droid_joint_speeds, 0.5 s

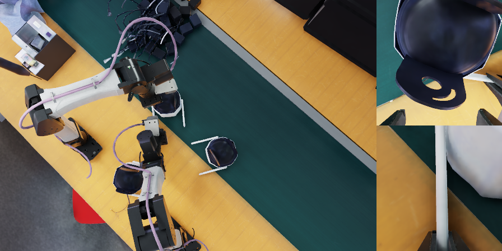R joints 58 113 47 21 6 6, 249 91 21, 46 55 -70, 77 -64 0, 7. L joints -22 105 93 -75 0 5, 329 146 167, 6 -2 -100, -45 -89 -1, 46. Camera 277 -105 983, 7 10 -99, 68 -73 -2

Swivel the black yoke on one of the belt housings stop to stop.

[0.00, 0.00, -0.01, 0.01, 0.00, 0.00, 0.94, 0.00, -0.02, -0.02, 0.01, -0.01, -1.93, 0.49]
